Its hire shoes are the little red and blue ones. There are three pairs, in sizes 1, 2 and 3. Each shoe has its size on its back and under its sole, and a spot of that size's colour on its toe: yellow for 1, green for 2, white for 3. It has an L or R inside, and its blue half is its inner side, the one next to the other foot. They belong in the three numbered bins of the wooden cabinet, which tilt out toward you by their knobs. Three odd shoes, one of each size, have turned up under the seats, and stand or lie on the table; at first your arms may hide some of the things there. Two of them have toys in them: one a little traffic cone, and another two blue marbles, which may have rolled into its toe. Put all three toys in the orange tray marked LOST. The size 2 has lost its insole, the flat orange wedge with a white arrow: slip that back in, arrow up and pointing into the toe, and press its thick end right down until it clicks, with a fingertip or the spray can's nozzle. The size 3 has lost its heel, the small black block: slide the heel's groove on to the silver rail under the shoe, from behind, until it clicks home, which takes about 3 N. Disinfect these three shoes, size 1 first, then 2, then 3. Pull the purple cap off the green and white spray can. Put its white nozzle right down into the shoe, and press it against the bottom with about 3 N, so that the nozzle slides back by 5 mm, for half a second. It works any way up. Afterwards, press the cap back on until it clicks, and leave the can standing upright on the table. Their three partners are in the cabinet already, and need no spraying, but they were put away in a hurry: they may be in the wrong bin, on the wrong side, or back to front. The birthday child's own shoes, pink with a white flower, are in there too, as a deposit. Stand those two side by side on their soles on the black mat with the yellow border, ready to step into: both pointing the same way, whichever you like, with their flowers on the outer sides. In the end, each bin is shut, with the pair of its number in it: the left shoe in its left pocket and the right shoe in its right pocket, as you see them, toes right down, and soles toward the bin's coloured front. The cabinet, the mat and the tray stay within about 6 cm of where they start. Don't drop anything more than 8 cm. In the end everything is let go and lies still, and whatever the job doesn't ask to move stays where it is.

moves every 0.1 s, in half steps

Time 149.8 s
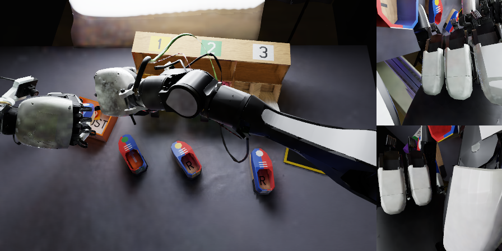C566 R472644334503600503599497486039 L440640318499600492599500488037

R487504508500502500490
R490504510502504500490
R489502508
R492500503
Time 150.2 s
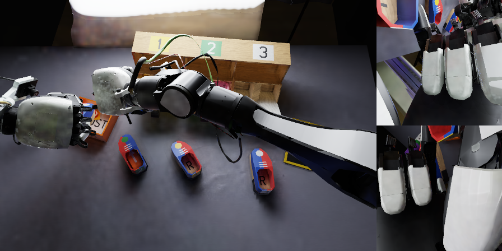C566 R470646336504600504599497484039 L440640318500600492599500488037

R496496501
R498494500
R500494500
R500494500
R498494500
R500494502
R500494502
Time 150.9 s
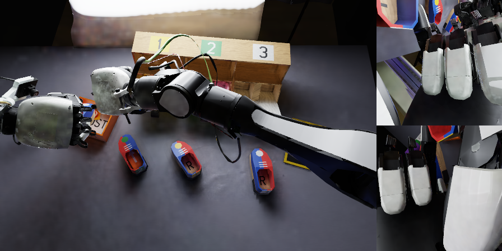C566 R470645336504600504599497484039 L440640318500600492599500488037

hold
hold
hold
hold
R500518510
